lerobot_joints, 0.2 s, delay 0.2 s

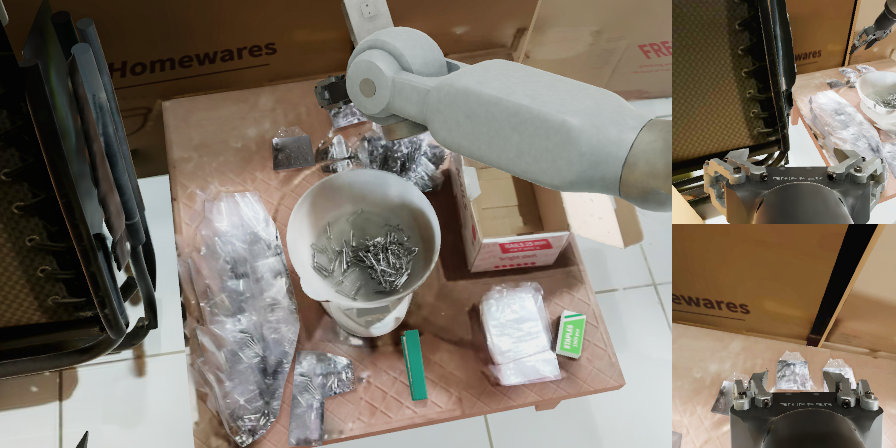R joints 10 75 -70 59 115 -29 40, 723 -38 112, 54 7 -84, 19 -98 5, 67. L joints 114 -80 -73 -135 -12 33 44, 306 337 204, 79 -19 -58, -25 -97 -3, 102. Camera 95 69 1033, 42 -6 -90, -13 -99 0
{"right_j1.pos": 10.0, "right_j2.pos": 75.0, "right_j3.pos": -70.1, "right_j4.pos": 59.0, "right_j5.pos": 115.0, "right_j6.pos": -29.0, "right_j7.pos": 40.1, "right_grip.pos": 65, "left_j1.pos": 113.7, "left_j2.pos": -80.3, "left_j3.pos": -72.6, "left_j4.pos": -135.4, "left_j5.pos": -12.2, "left_j6.pos": 33.5, "left_j7.pos": 43.8, "left_grip.pos": 100}

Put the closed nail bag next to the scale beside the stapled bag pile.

{"done": true}
